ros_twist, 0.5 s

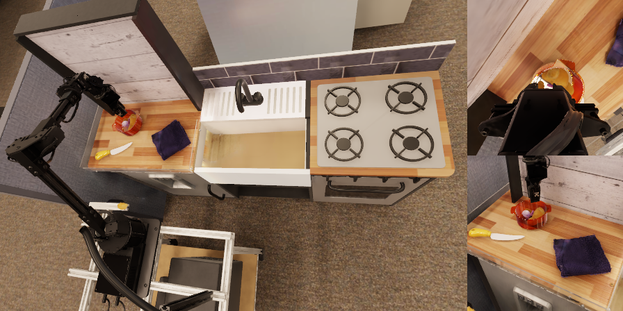R 375 102 62, -5 -6 -100, -75 -66 8, 19. Camera -1 -501 700, 31 30 -90, 10 -96 -28

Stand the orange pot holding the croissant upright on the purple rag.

twist: {linear: {x: 0.011, y: 0.024, z: -0.015}, angular: {x: 0.00, y: 0.00, z: -0.04}}
gripper: {position: 0.018}
